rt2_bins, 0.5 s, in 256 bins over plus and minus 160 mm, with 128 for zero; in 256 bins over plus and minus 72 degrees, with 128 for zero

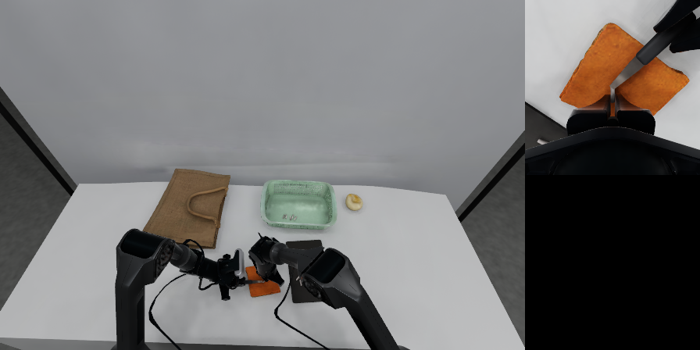R 307 3 24, 3 -4 -100, 67 74 -1, 4. L 280 91 42, 8 -61 -79, 99 10 3, 12. Camera -89 -12 989, 67 4 -74, 4 -100 -2

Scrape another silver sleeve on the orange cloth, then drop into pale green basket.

0 128 128 124 128 128 128 255 132 123 120 129 128 127 255
